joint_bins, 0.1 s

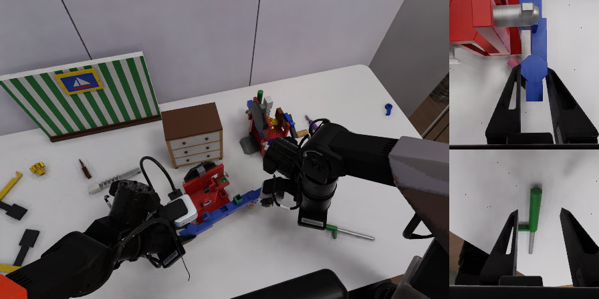R joints 33 107 -74 64 -5 -28, 214 -210 49, -7 -15 -99, 87 -49 1, 38. L joints -41 98 -51 5 -20 30, 243 53 58, 17 -61 -78, -97 -26 0, 22. Camera 58 25 663, 51 -13 -85, -26 -97 0

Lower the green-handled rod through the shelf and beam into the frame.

128 128 127 129 128 128 104 128 128 128 128 128 128 0
